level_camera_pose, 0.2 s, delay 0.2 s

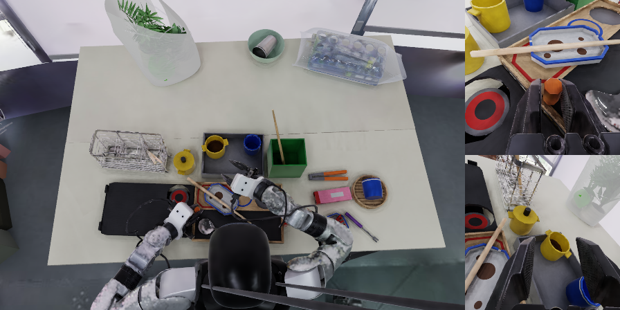R -6 948 333, -74 26 62, 46 -48 75, 40. L -99 1041 240, 59 50 64, 73 0 -68, 16. Camera 1103, 0 93 37, 100 0 0
R498737333426526562546452575040 L475760310559550564573500432016

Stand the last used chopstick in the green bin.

R489745329435552555551476583040 L475760310559550564573500432011
